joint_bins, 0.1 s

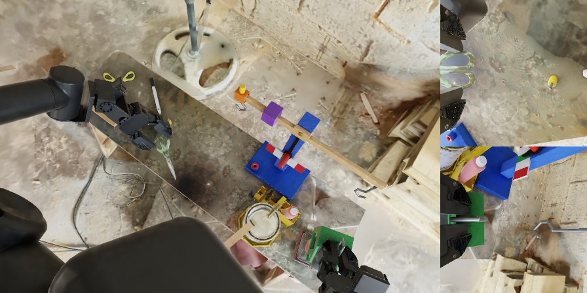R joints 5 -73 48 -132 -63 4 -42, 338 -208 219, 73 20 -65, 25 -97 -2, 12. L joints 167 108 136 -77 161 36 35, 322 382 128, 13 -43 -89, 85 -42 32, 48. Camera 148 18 995, 29 21 -93, 58 -81 0

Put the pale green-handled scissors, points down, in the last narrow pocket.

128 128 128 128 127 128 129 0 125 129 128 127 118 138 121 115
